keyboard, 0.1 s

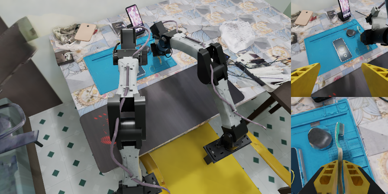R 78 776 776, -12 85 52, 98 1 21, 8. L -62 641 607, -4 72 69, 100 1 5, 93. Camera 826, 1 85 52, 100 -1 0

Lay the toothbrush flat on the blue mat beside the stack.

R> a1 f4 w1 x8 L> a1
